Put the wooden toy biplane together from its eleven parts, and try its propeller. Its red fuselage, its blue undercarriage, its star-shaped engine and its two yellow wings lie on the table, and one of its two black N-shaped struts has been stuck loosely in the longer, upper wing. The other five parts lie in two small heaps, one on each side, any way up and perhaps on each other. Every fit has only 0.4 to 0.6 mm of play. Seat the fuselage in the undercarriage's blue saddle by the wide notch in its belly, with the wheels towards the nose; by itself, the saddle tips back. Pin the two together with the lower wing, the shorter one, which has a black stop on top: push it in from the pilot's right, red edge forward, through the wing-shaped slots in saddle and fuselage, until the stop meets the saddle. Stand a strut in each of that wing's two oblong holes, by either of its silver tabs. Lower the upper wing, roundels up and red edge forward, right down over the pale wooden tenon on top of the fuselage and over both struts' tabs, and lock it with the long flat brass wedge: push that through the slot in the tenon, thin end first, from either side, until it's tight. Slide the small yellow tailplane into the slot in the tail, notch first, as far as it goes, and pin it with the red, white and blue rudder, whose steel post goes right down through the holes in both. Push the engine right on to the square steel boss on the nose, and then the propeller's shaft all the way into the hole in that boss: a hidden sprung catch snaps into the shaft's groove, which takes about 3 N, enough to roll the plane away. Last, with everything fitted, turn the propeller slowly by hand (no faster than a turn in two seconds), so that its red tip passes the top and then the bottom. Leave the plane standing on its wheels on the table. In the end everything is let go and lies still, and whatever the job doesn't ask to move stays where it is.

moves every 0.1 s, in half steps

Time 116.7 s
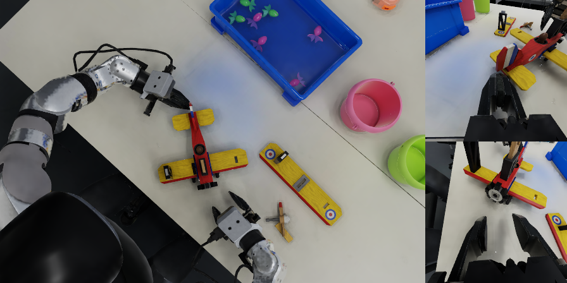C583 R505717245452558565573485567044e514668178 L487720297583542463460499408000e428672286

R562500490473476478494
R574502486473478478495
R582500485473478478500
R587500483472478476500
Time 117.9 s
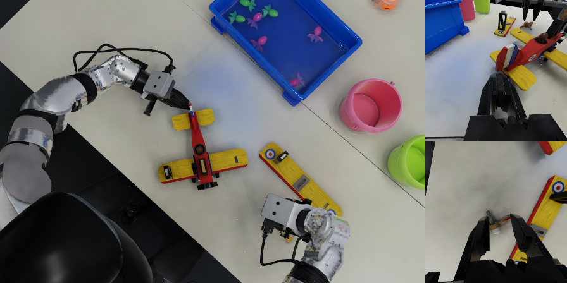C583 R534719238462592512534502594038e525663200 L487720297583542463460499408000e428672286

R532494499486486484500
R529492502486486484500
R528492500483484483495e508476533
R527490503480480480495e508472538
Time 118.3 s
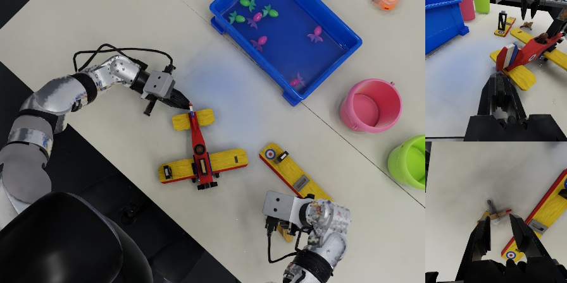C583 R538718237471596496522510597035e526661206 L487720297583542463460499408000e428672286

R522492501477476479500
R517494500475478479500
R517494500474476476500
R517490505476476475500
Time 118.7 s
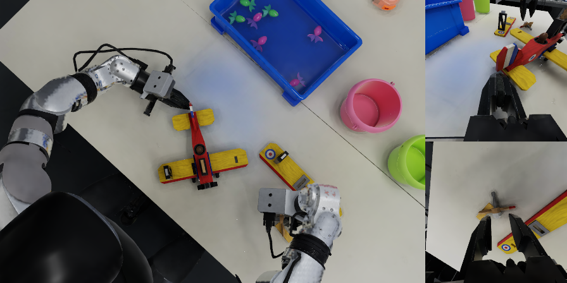C583 R540719236484596477508525597034e526659211 L487720297583542463460499408000e428672286

R517488506476476475500
R516488509478476474500
R514488508487484481500e500482523
R512488508496494489500e503480514
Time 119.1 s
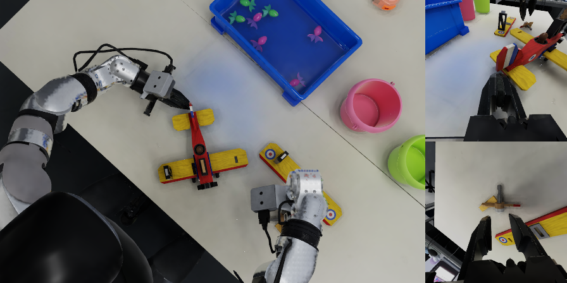C583 R542718235501593463498537593034e525658215 L487720297583542463460499408000e428672286

R508490510
R504492511504504500500
R506488515506504500500
R506488517508504499500
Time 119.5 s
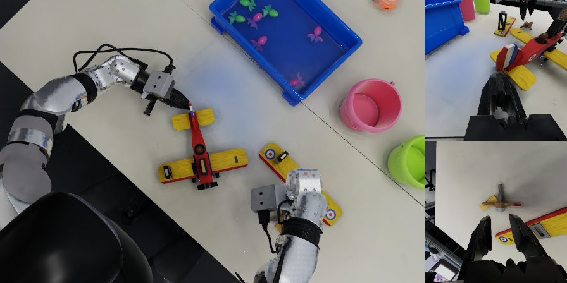C583 R542718235501593462498538593034e526657216 L487720297583542463460499408000e428672286

R505490513506504498500
R503494509
R503496503
hold
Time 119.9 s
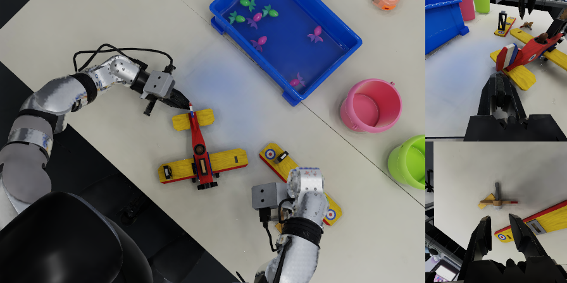C583 R542717237501593464499536593034e526656216 L487720297583542463460499408000e428672286

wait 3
R499512496
R497522492
R498528488502502499500
R497526486
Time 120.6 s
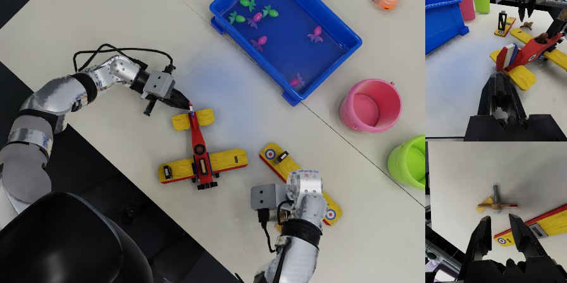C583 R541720236500594466501534594034e526657215 L487720297583542463460499408000e428672286

R500520489
R501516491
R500518489e500496506
R498520488e500496506
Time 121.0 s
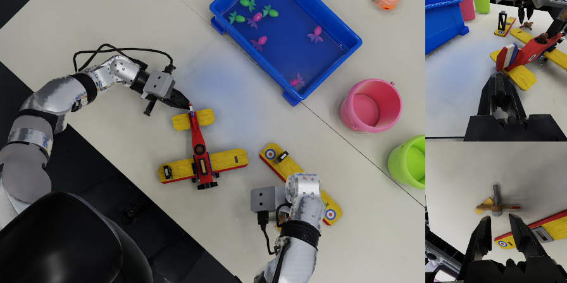C583 R542723235501594467501533594034e526658215 L487720297583542463460499408000e428672286

R497520486
R498516488
R499510492498500501490
R496508495498500501490
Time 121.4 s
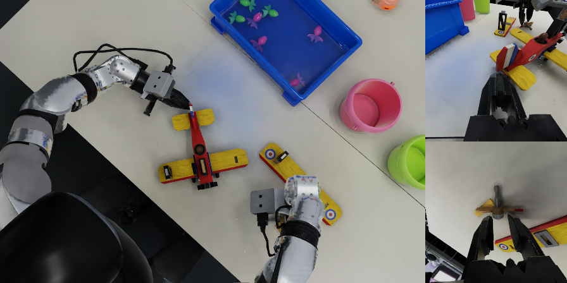C583 R542724234501594466501534594027e526658215 L487720297583542463460499408000e428672286

R496508495498500501495
R496506495
R496506495
R497504497
